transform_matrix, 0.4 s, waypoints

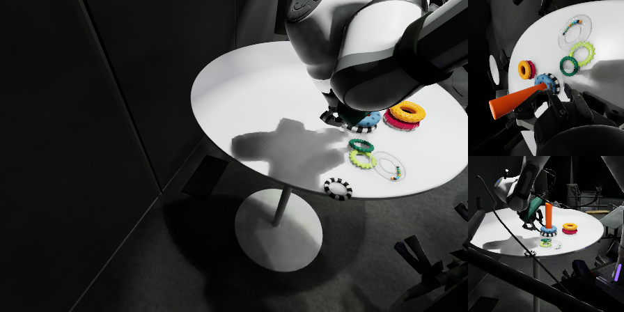R 558 61 74, -3 -65 -76, -1 76 -65, 35. Camera 265 536 423, 62 -29 -73, -42 -91 1
matrix: -0.999 -0.012 -0.032 0.558 0.011 0.762 -0.647 0.061 0.032 -0.647 -0.762 0.074; gripper: 0.035

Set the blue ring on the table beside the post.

matrix: -1.000 0.019 -0.024 0.587 0.030 0.693 -0.721 0.055 0.003 -0.721 -0.693 0.078
